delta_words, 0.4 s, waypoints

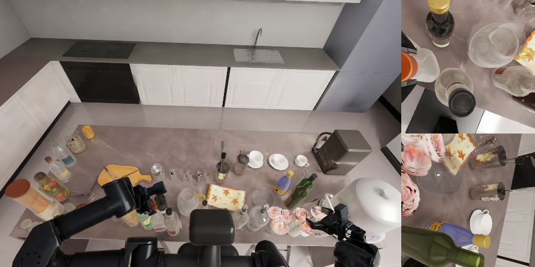R 586 983 355, -40 57 72, 88 3 47, 107. L -209 951 357, 26 96 9, 36 -1 -93, 31. Camera 1241, 2 74 67, 100 -3 0

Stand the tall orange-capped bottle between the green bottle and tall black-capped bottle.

L down 10 away 1 tipaway 0 close 31
